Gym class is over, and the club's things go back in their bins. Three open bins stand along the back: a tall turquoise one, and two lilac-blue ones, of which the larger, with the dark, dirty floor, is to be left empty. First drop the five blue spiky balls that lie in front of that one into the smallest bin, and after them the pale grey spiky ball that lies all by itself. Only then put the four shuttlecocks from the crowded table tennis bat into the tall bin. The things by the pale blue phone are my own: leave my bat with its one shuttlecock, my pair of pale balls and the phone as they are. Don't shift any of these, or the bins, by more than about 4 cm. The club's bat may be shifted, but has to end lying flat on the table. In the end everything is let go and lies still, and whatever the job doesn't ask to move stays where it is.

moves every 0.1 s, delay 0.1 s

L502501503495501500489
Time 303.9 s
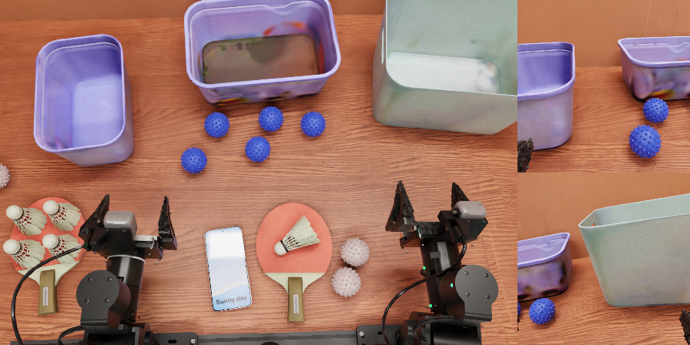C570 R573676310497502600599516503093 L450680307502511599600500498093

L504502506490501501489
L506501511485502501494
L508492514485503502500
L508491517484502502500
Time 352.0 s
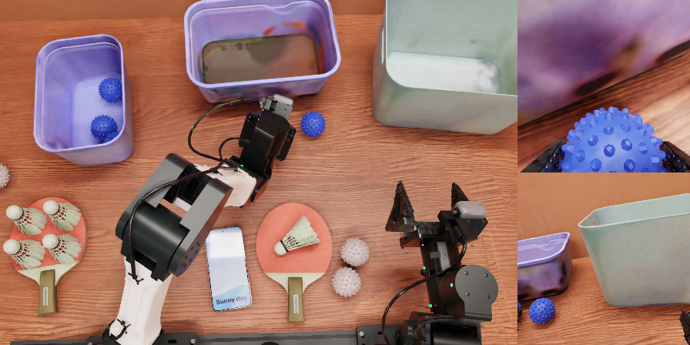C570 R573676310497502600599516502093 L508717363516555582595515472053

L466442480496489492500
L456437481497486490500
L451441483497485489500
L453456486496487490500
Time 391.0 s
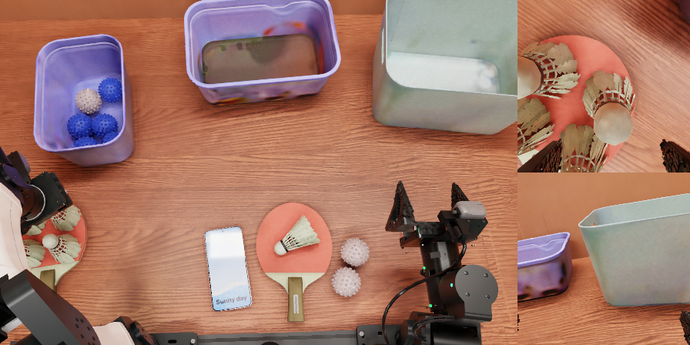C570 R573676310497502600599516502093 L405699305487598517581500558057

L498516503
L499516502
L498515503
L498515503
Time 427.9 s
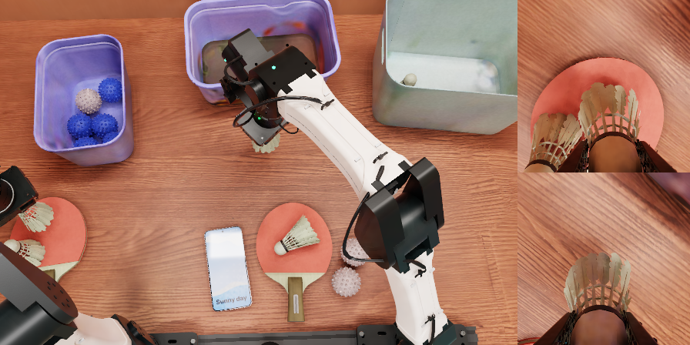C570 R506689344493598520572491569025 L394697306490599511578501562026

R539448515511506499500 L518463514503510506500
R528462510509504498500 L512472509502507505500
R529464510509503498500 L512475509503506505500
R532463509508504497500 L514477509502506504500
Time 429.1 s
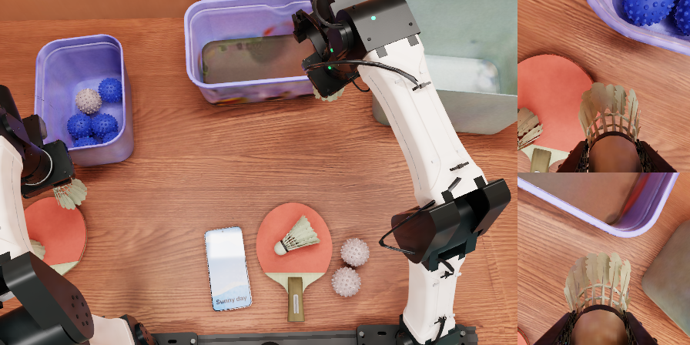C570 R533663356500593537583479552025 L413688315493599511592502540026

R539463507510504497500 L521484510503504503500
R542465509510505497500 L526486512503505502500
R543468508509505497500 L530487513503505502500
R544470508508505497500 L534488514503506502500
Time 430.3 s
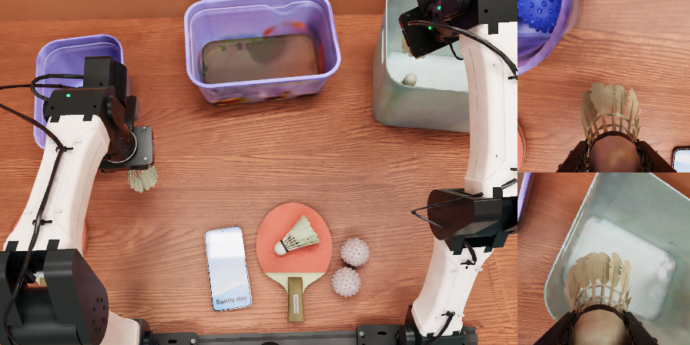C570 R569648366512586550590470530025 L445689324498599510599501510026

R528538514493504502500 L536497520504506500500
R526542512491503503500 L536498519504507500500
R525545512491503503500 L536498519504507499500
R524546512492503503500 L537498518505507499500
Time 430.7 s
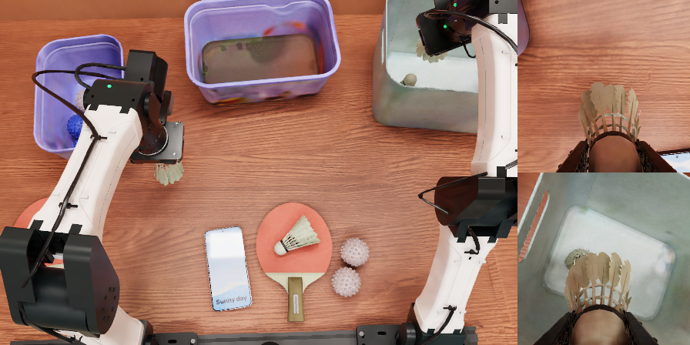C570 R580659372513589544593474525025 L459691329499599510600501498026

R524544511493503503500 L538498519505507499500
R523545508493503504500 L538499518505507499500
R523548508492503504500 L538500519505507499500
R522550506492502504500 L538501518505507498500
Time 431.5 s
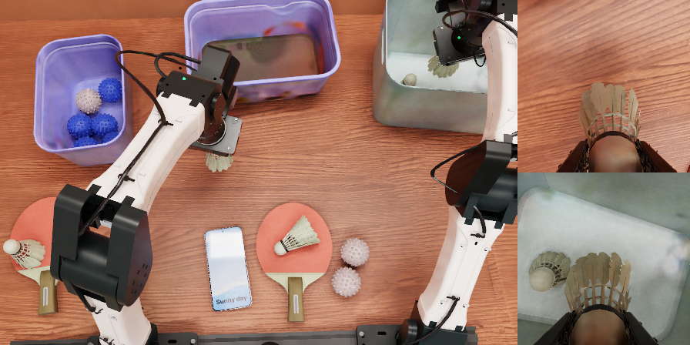C570 R594681379511592536596481518025 L481697337503599515597500477026

R516545499494501504500 L527510512504509499500
R513539498494500503500 L522509510503508499500
R508529497495499503500 L516502508503506499500
R507526497496499502500 L512501507503506499500
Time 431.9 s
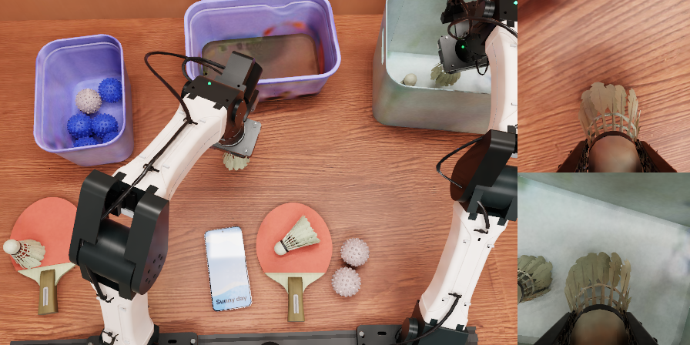C570 R600692381510594533598485515025 L490704340505599516595501468026

R506525497496499502500 L511501508504505498500
R507526496496500502500 L510504507503505498500
R507527495496500502500 L509506502501505499500
R506526495496500502500 L508508499500505500500
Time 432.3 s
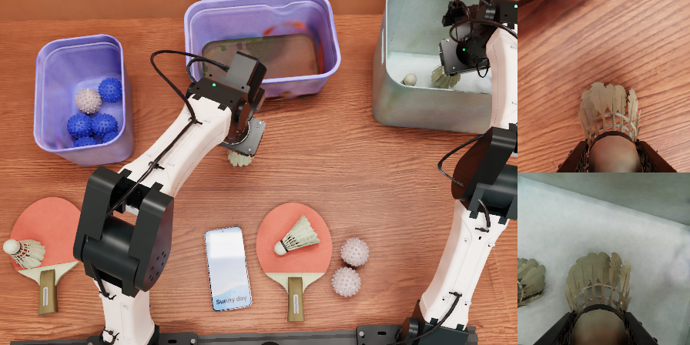C570 R602695382509594534598485515024 L492705343507598520593501464026

R505525494495499502500 L507508499500505500500
R505524495496499502500 L507509498499504500500
R506524496496499502500 L506510498499504500500
R505521495496499502500 L506507497499503499500
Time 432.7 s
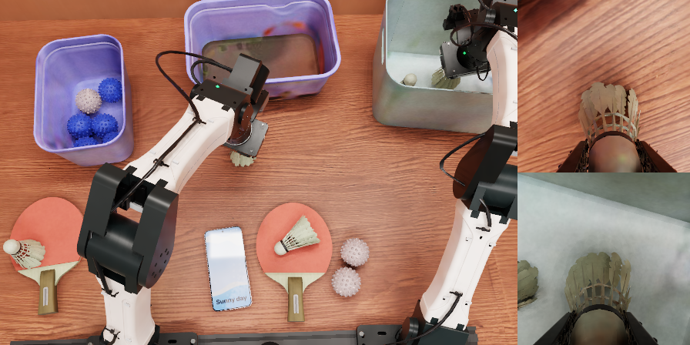C570 R603698382508594533598486514024 L493707343507598520592501461026

R503519494496499501500 L505504497
R502515495496499501500 L504502497
R501514495496499501500 L504501498
R501514495497499501532 L504501498500501500531
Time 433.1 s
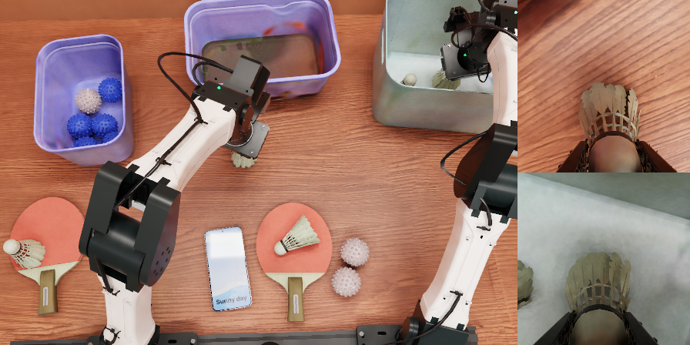C570 R604699382508594533598487514024 L494708343508598519592501460026

R502512496497499501532 L503501498500501500531
R501510496497499501517 L503501498500501500516
R501508496 L501501499
R501505497
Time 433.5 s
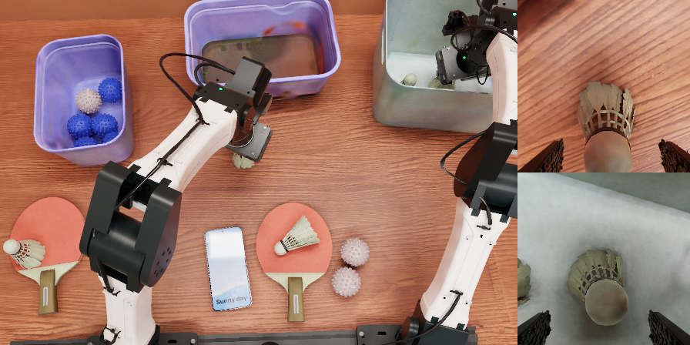C570 R604702381507595531598488515055 L494708343508598519591501459055

R500503498
R500502499
R499502499
hold
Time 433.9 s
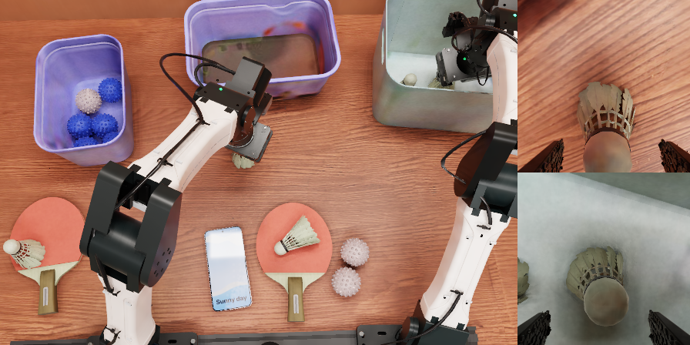C570 R604703381507595530598488516055 L494708343508598519591501459055

hold
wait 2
R494485498501499501500 L496487496500495499500
R489470497501497502500 L492473493500489498500
R483457498504496502500 L484467490500485497500
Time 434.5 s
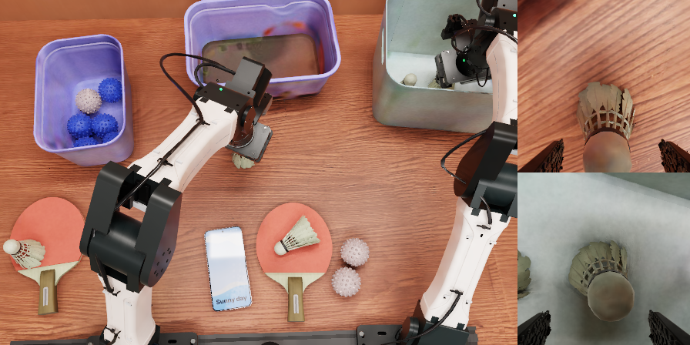C570 R604703379505596526598490516055 L494708342507598518591501459055

R479445505509495501500 L480460492503483496500
R476442501508494501500 L477459491504482496500
R479445504510495500500 L479470494503485497500
R476440506512494500500 L476478494502486498500
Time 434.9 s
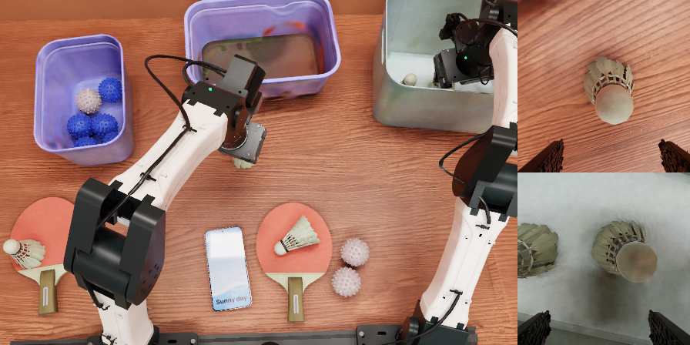C570 R600699375501598522598495519055 L492701338507598519595499468055

R473439500511494501500 L474482492501487499500
R468435497511493501500 L470481490501486499500
R475441501512495500500 L477481494502488499500
R473440499513494500500 L476482493502488499500
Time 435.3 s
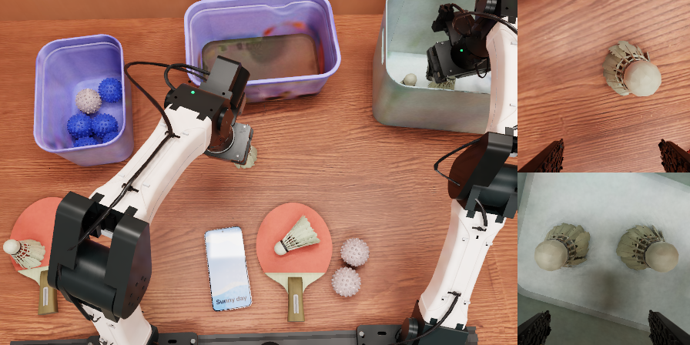C570 R594691374498597523597497523055 L486698335507598518597498478055

R470442495511494500500 L473484491501488500500
R465441490510493501500 L469484489501487500500
R471448495510494501500 L476484493502489500500
R470449494511494501500 L472484490502487500500
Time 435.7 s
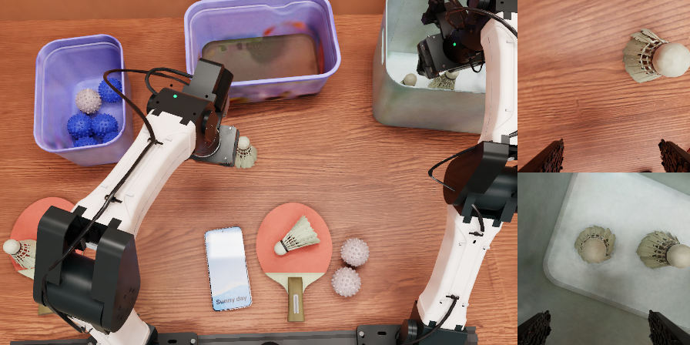C570 R584681372495597525595497530055 L479696332505598518599497487055

R469449491511494500500 L465486486501485500500
R462450486509494500500 L457485482501483500500
R457454483508493500500 L456484482502483500500
R456463483506493500500 L457486481502483500500
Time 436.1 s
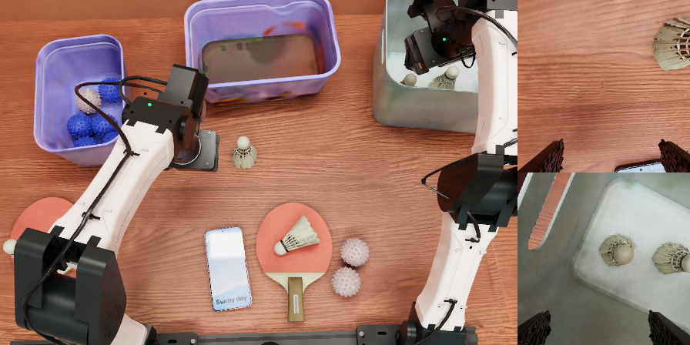C570 R575672369492595529593496536055 L470694327504598518600497498055

R458470482505494500500 L457488480501483500500
R460475481504495500500 L458490480500483500500
R460478481503495499500 L458490480501483501500
R461480483504495498500 L459490479501484501500
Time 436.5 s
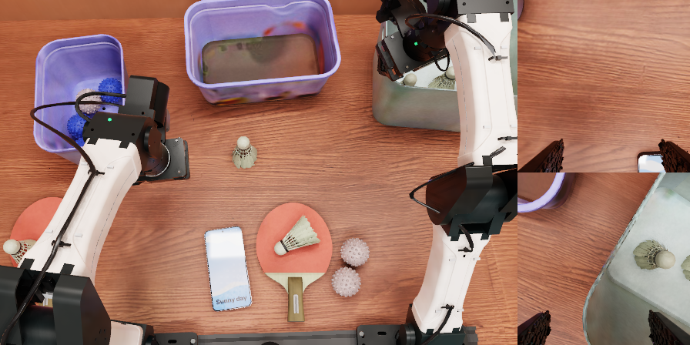C570 R563669365490596527590497544055 L459693322501598518599497511055

R461483483503496498500 L458490478501484501500
R463486483503496497500 L459491478501484501500
R465488484503496497500 L459492478501485502500
R466490484503496497500 L460493478501486502500
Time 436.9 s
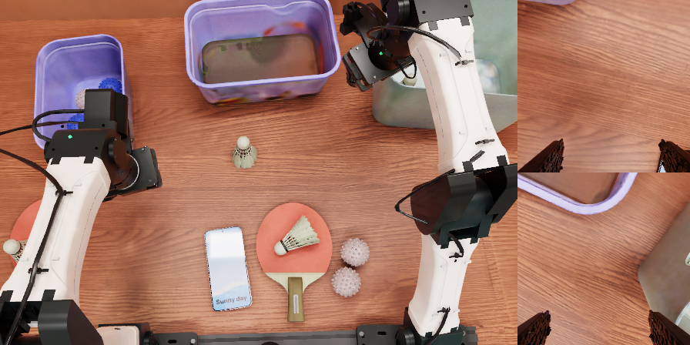C570 R547671359488597522585498553055 L445692315498598517596497529055

R466490485504496498500 L459493477501486502500
R466491485504497498500 L460493476500486502500
R467492485504497498500 L461493476500487502500
R467493486505497499500 L461493476500487502500
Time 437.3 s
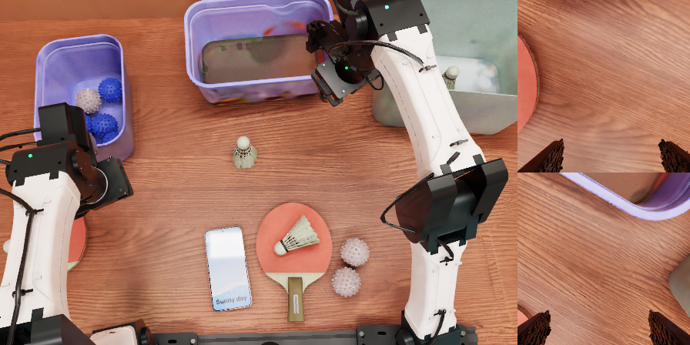C570 R537675355489598517581499559055 L434691310496599517591497542055

R467495486505496499500 L461494476500488502500
R468495485505496499500 L462494475501488503500
R467495485505496500500 L463494475501488503500
R467495486505496500500 L463493475501488502500
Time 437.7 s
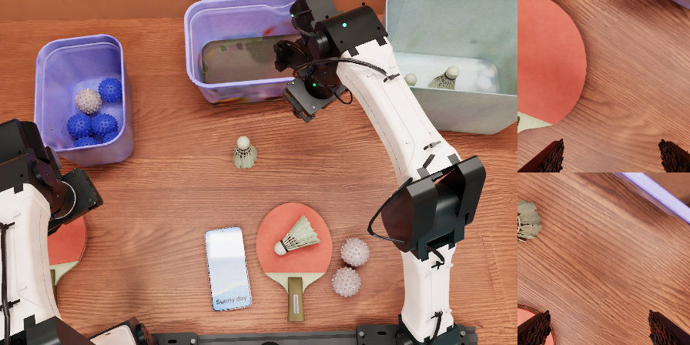C570 R523682350489598514576499565055 L420691302492599515583498556055

R467496486505496500500 L463494475500488502500
R467498487505497501500 L463494475500488502500
R468502487505497500500 L464493476501488502500
R470502488505497500500 L466493479501489502500
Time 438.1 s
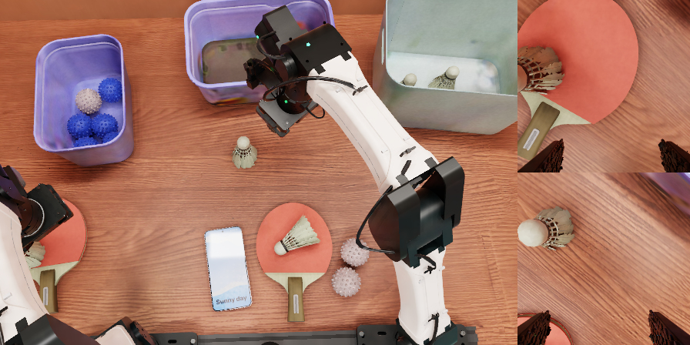C570 R512686345488598513571499570055 L409691295489598513574499568056

R474501489504497500500 L469493483501490502500
R478501492504498500500 L473492487501492502500
R487499496504500500500 L479490494502495503500
R489500497503500500500 L481489496503495504500
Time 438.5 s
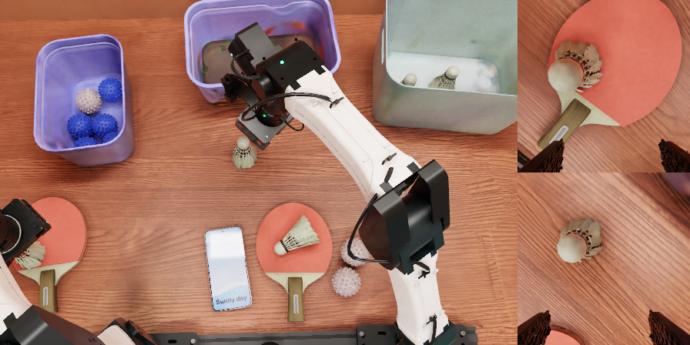C570 R504688341487598514567499574055 L402692289488599510567500575056

R490501497 L481489496503495504500
R488501497503500499500 L480489495503495503500
R488502496 L481489496503495503500
R489503497 L482489497503496503500
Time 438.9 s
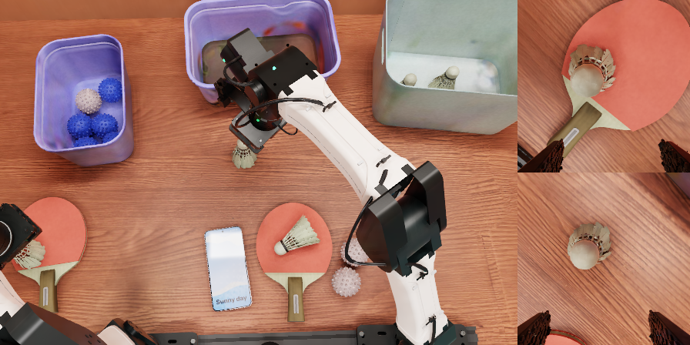C570 R501689340486598514566499575055 L398692286487599510563500577056

R490502499503500499500 L483489498503496504500
R491502500503500500500 L483489498502496504500
R491502499 L484489497502496503500
R494501499 L486489498502496503500
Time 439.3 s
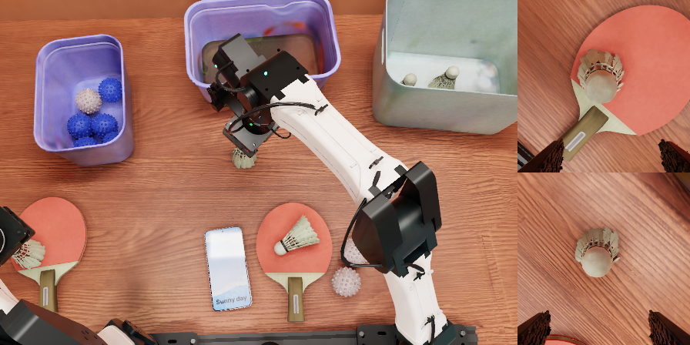C570 R498691339486598514565499576055 L395692285487599510562500579056

R495500499 L488489499502497503500
R496499500 L490489500502498503500
R497499500 L490489500502498503500
R497499501 L491489500502498503500
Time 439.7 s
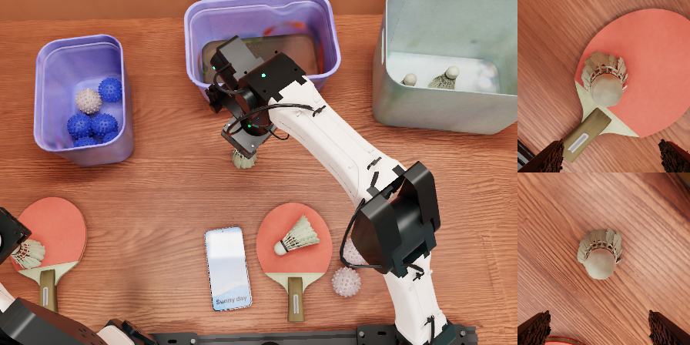C570 R497691339486598514565499576055 L394692285486599510561500579056

R498499500 L491490500502498503500
L493492499502498503500
L496495499
L498496499
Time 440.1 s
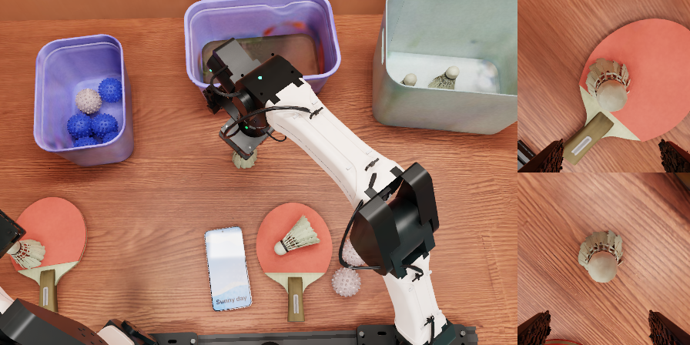C570 R497691338486598515565497576055 L392690285485598511560500580056

L499496500
L499497500
L499497500
L499498500
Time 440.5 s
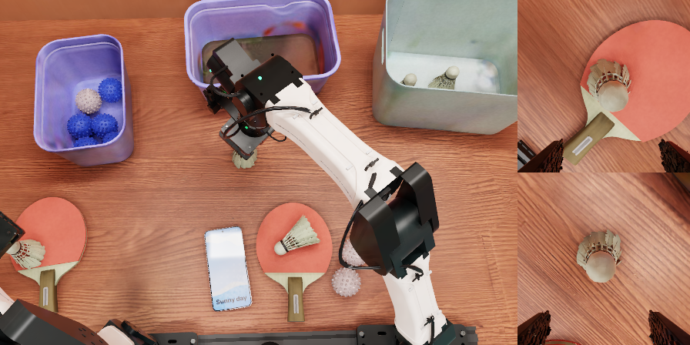C570 R497691339487598516566497575055 L392690285484598511559500580056

hold
hold
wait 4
R497510502 L499511502
R494521504 L497523505499501500500
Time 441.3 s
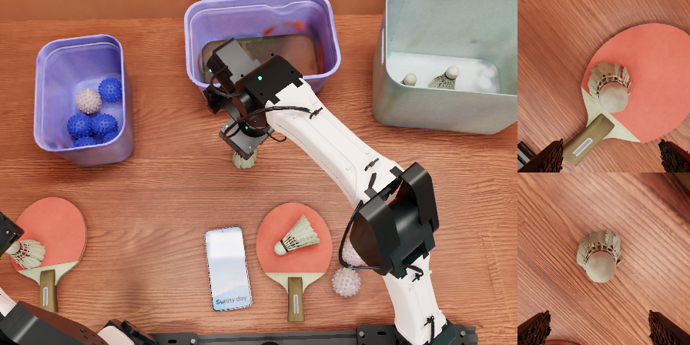C570 R497692339486598516566497575055 L391689286482598513559500581056

R494528503 L500533503498501498500
R496529502 L506539499496501494500
R498530502497499498500 L508537498495501494500
R500524501497500498500 L508528497496501495500
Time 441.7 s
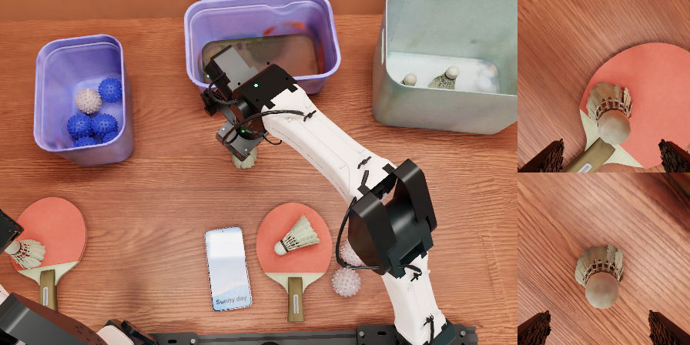C570 R494697341485597518565496576055 L388695288479597515559500581056

R500521500498500498500 L508525497496501495500
R499518501 L508524498496501495500
R500518501 L508525498496501495500
R500518501 L509525497496501495500
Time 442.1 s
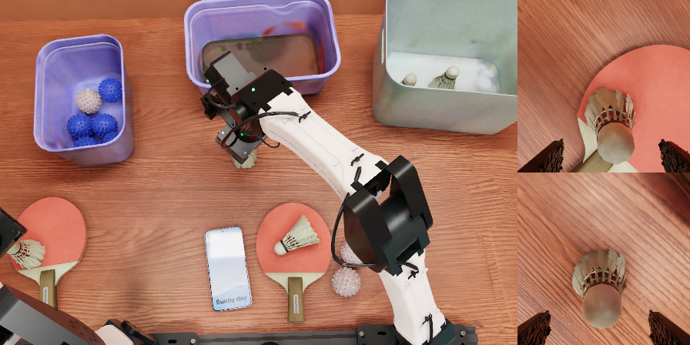C570 R494701341485597518565496576055 L387698289479597515559500581056

R500519500498500498500 L509524497496501495500
R500519500498500498500 L509524497496501495500
R500519500498500498500 L509524497496501495500
R501516500498500498500 L510521496496501495500
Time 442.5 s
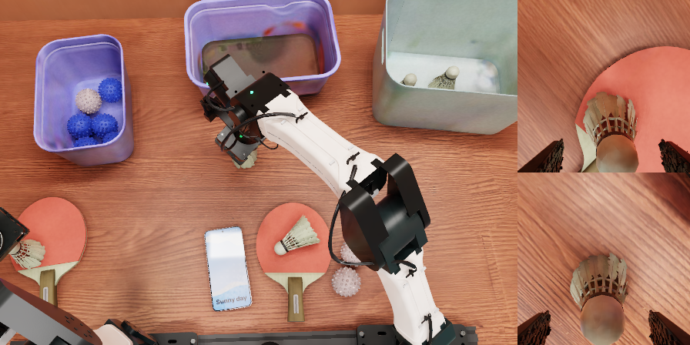C570 R493704342485597518565496576055 L387701289479597515559500581056

R502513499498500498495 L510518496496501495495
R502511499498500498495 L510516496496501495495
R501510500498500498492 L510515496496501495492
R501510500498500498492 L510515496496501495492
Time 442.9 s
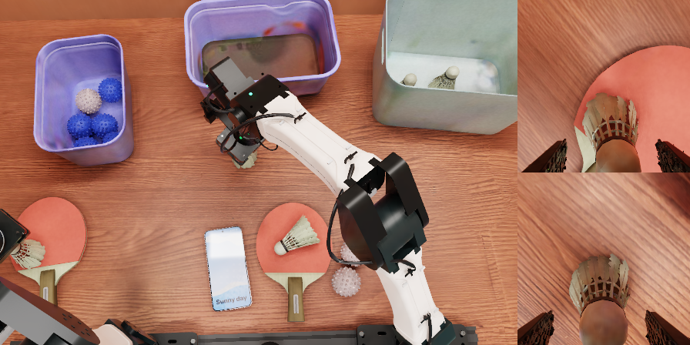C570 R493705342485597518565496576051 L387703289480597515559500581052

R501509500498500498492 L509514496497501496492
R501506500499500499492 L508512496497501496492
R500501501500500500492 L505507498498501498492
R500498501500500500492 L503503500499501499492
